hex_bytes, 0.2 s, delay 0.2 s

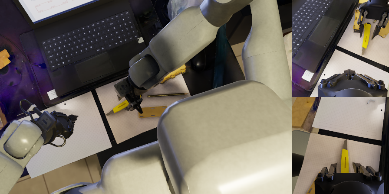R -78 1260 183, -25 95 -18, -58 0 82, 42. L -227 1190 130, 32 89 33, 73 0 -69, 0. Camera 1283, 0 99 16, 100 0 0

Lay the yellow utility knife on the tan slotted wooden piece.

7F080782F80080080086B800800800800800800FFF
